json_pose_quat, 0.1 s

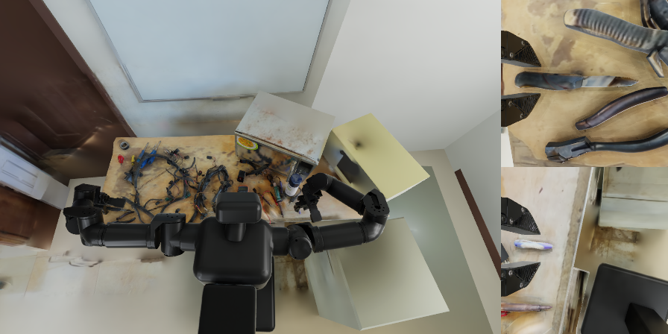R 262 -341 57, 0 0 -100, -27 96 0, 36. L 220 775 19, 6 27 -96, -100 5 -5, 35. Camera -163 -43 1329, 47 0 -88, 5 -100 2
{"right": {"position": [0.262, -0.341, 0.057], "rotation": [0.001, -0.134, 0.991, 0.002], "gripper": 0.036}, "left": {"position": [0.220, 0.775, 0.019], "rotation": [0.119, -0.683, 0.716, 0.078], "gripper": 0.035}}

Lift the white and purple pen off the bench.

{"right": {"gripper": 0.035}, "left": {"position": [0.219, 0.775, 0.018], "rotation": [0.117, -0.684, 0.716, 0.079], "gripper": 0.038}}
